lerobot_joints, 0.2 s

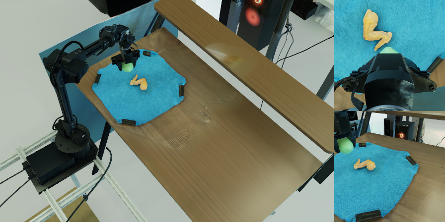R joints 24 5 15 0 70 128, 282 123 69, -1 1 -100, -97 26 1, 41. Camera -90 -608 980, 33 45 -83, 80 -60 0
{"j1.pos": 23.9, "j2.pos": 4.8, "j3.pos": 14.5, "j4.pos": 0.4, "j5.pos": 69.8, "j6.pos": 128.2, "grip.pos": 73}

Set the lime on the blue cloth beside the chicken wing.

{"j1.pos": 26.5, "j2.pos": 7.5, "j3.pos": 14.0, "j4.pos": 0.1, "j5.pos": 67.9, "j6.pos": 129.0, "grip.pos": 51}
